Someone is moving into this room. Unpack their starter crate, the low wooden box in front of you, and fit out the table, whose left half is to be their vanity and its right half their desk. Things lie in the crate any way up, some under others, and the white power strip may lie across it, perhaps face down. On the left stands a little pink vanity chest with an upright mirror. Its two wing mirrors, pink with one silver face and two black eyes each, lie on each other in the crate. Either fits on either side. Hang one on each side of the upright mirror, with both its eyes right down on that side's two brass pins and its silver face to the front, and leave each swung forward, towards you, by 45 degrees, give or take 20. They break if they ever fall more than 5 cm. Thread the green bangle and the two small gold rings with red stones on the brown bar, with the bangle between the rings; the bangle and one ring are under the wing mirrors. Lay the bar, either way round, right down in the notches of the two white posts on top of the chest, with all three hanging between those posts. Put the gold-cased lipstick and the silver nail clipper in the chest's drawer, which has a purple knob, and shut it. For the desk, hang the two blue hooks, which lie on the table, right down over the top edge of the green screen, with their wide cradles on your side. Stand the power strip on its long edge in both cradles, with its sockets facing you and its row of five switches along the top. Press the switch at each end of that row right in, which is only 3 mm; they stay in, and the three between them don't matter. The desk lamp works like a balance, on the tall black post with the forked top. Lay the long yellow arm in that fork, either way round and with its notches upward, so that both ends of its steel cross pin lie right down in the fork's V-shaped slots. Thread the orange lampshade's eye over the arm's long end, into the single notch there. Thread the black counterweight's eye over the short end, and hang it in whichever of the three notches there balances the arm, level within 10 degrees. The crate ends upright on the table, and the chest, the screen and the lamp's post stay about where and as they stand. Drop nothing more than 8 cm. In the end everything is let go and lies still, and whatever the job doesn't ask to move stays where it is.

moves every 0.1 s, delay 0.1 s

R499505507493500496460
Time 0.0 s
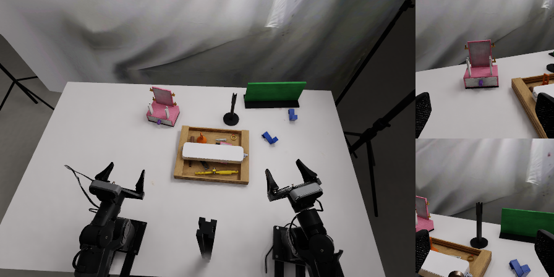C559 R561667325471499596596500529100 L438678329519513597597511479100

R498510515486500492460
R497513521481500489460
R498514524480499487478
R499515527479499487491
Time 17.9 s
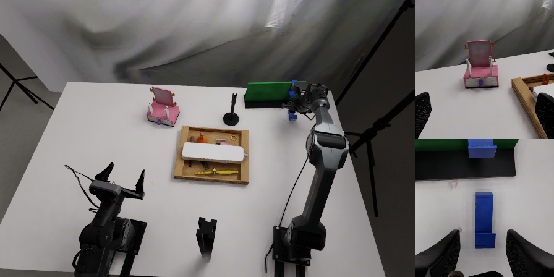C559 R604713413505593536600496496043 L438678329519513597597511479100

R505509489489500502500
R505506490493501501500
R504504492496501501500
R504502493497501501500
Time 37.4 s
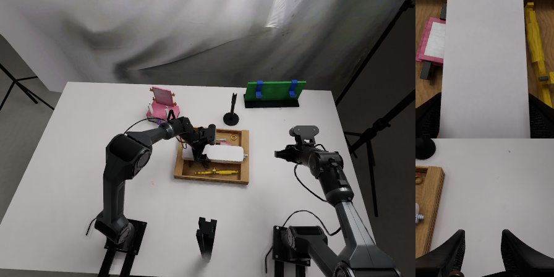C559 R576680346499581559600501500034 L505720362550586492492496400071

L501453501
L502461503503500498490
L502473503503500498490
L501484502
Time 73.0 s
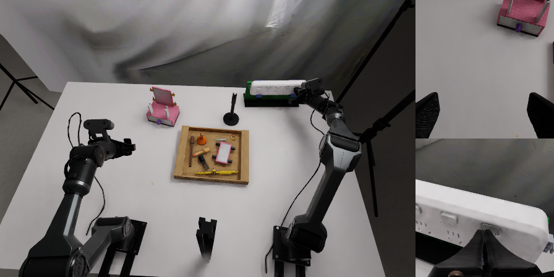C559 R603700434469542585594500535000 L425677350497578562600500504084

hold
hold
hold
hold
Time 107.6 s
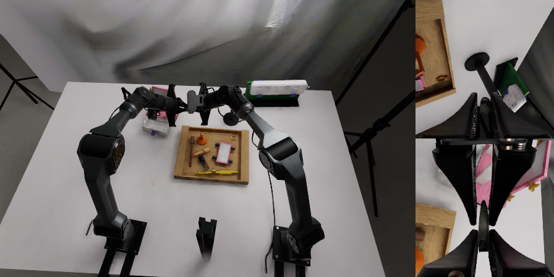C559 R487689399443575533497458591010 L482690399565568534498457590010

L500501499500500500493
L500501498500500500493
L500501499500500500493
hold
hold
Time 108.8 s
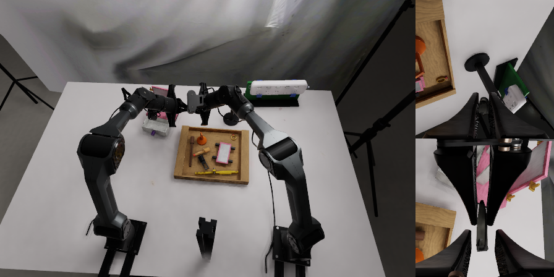C559 R487689399443575533497458591022 L482691399564568534498457590008

hold
R504498498
R506495497
R514483493
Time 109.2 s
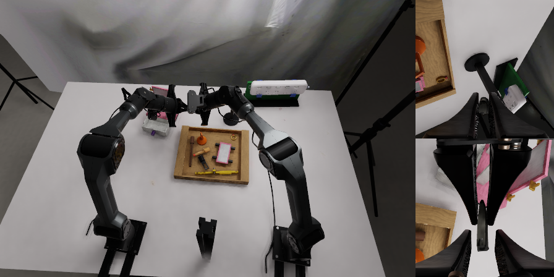C559 R488690398443575533498459591022 L482691399564568534498457590008

R521471489
R521470488
R515478490 L486504499500500503493
R508489492 L471510498500501506493
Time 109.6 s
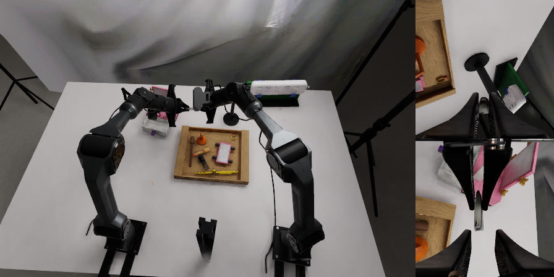C559 R493682397443574535499457590022 L482691399564568535498457590008

R505496493 L460515497500501508493
R503498493 L463515498500501507493
R504496494 L463516496499501508493
R504495494 L462517496500502508493
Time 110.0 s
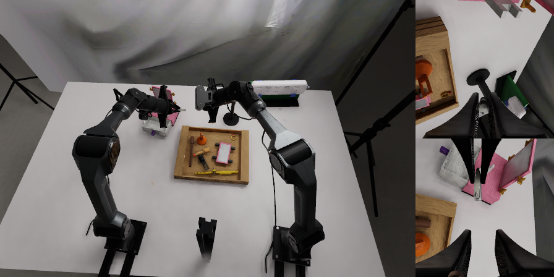C559 R495680396443574534499457590022 L472694400559572536500455589008

R504494494 L458519495499502509493
R504495494 L466516496499502508493
R509494491497504500500 L465518498499502508493
R515492489495508501500 L463521499500502509493
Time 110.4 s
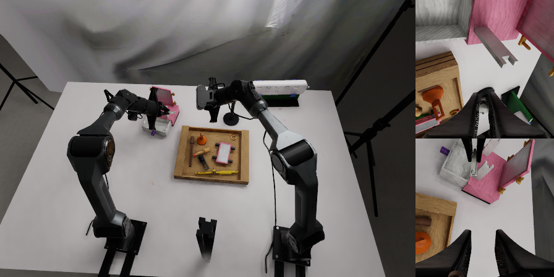C559 R496679395443574534499457590022 L460698400553576537505454589008

R520490488495512502500 L460525499499502510493
R517491492497510501500 L467524499499501508493
R519492493497511501500 L470528504499501509493
R522493493497512501500 L471533509500501510493
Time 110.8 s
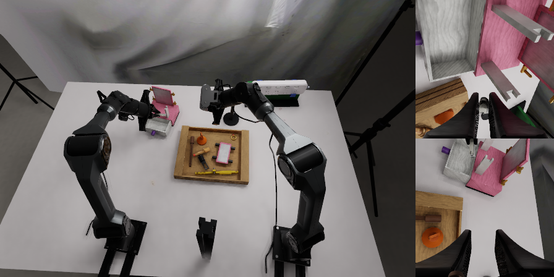C559 R501676391445575536509462592022 L450702400547580536511454588008

R525494491496514502500 L468537514501500511493
R520495494497511501500 L473528513501500509493
R526495491496513502500 L481516509501500506493
R533496487495517503500 L490506506501500503493
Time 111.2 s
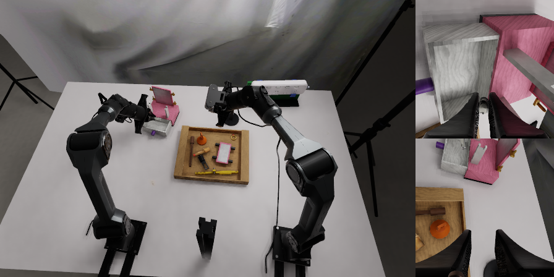C559 R507675388449576540523467592022 L443712403540584536516455588008

R527497490497513502500 L494503504
R529497489497515502500 L495503503
R533498487496517503500 L495503503
R528499489496514502500 L495503503
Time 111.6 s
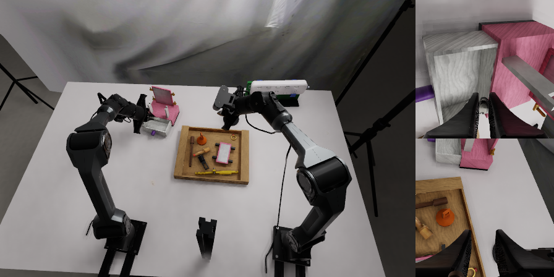C559 R516674383453577544538473588022 L442712403539585536516455588008

R531499488497515503500 L496503502
R534499486497517503500 L498502501
R528499488497514503500 L498501501
R530499487497515503500
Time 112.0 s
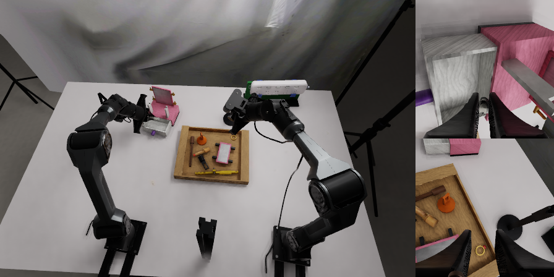C559 R526674378459577548555479581022 L441713404539585536517455588008

R534501485497516503500
R529501487497514502500
R531502486497515502500
R534502484497517503500
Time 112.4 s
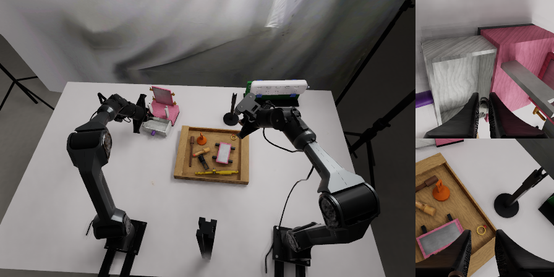C559 R535674373464578551568484572022 L441713404539585537517455588008

R529502486498514502500
R530503485498515503500
R533503483498517503500
R528503485498514502500
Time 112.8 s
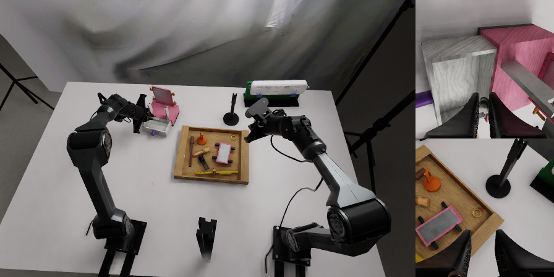C559 R545675367471579554580489559022 L441713404539585537517455588008

R530503484498515502500
R533504482498517503500
R528504485498514502500
R529505483498515502500
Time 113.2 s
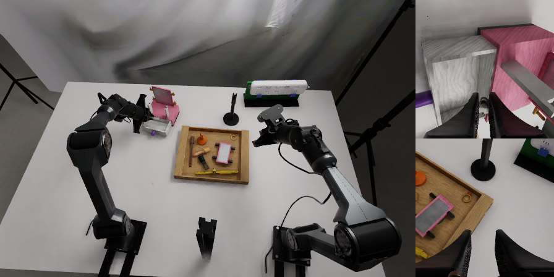C559 R554676361478579557590494544022 L441713404539585537517455588008

R532507480497517502500
R526506483497514502500
R526507482497514502500
R525507482497513501500
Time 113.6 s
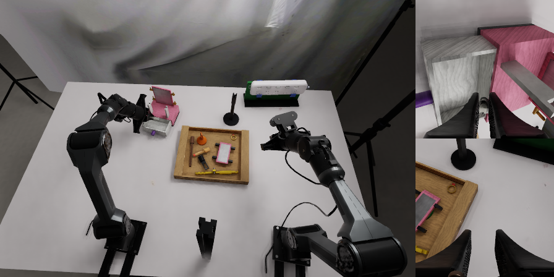C559 R563677356485579559596498527022 L441713404539585537517455588008

R526507481497514501500
R518506486498510500500
R515505488498508500500
R514505489498507500500
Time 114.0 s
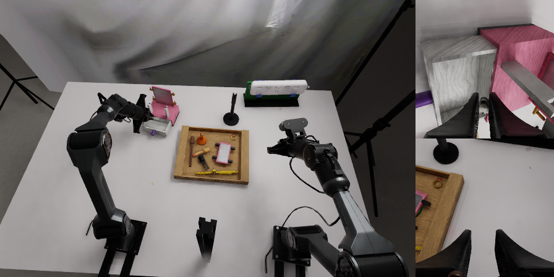C559 R569679351491580560599500514022 L441713404539585537517455588008

R514505490498507500500
R513505490498506500500
R511505491498505499500
R510504491498505499500
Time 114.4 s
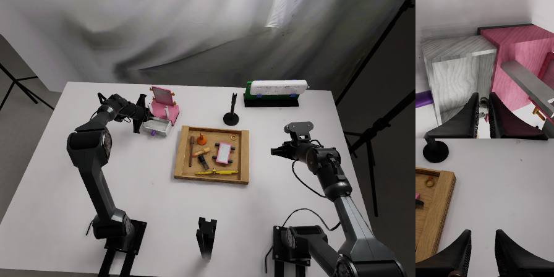C559 R573679349494580560600502507022 L441713404539585537517455588008

R510504491498505499500
R510504492498505499500
R508504493498503499500
R506503495
